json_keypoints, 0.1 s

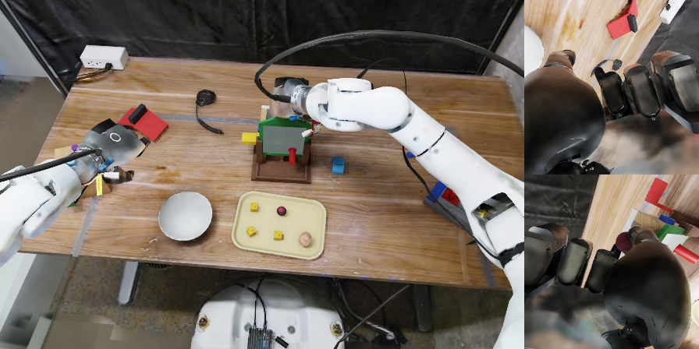R 638 -41 218, 49 -29 -82, -52 -86 -1, 20, tips 6 -143 241, 5 -171 241, 13 -139 144, 30 -147 140, 45 -146 122. L 452 316 239, 30 20 -93, 95 -19 26, 32, tips -40 138 239, -40 178 238, -17 145 149, 0 151 138, 18 158 128. Camera 38 19 900, 52 2 -86, 4 -100 0
{"right": {"points": [579.2, -6.4, 316.2, 648.6, -24.3, 217.9, 627.9, -58.5, 217.6], "thumb": [6.0, -142.8, 240.8], "index": [5.3, -171.2, 241.2], "middle": [12.8, -139.4, 143.8], "ring": [29.6, -146.9, 139.5], "little": [45.3, -145.9, 122.3]}, "left": {"points": [416.5, 292.3, 351.2, 477.0, 311.4, 246.1, 427.9, 321.1, 232.4], "thumb": [-40.5, 137.8, 238.7], "index": [-40.5, 178.2, 238.4], "middle": [-16.8, 145.1, 148.8], "ring": [-0.3, 151.4, 137.6], "little": [18.1, 157.9, 127.7]}}

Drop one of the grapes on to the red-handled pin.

{"right": {"points": [579.7, -6.3, 311.2, 648.4, -24.8, 212.7, 628.3, -58.0, 212.5], "thumb": [5.7, -142.1, 241.1], "index": [5.1, -172.1, 241.5], "little": [45.3, -146.0, 122.2]}, "left": {"points": [416.3, 292.3, 351.1, 478.0, 311.2, 246.4, 426.7, 321.5, 232.1], "thumb": [-40.3, 138.2, 238.6], "index": [-40.4, 177.9, 238.3], "little": [18.1, 158.0, 127.6]}}
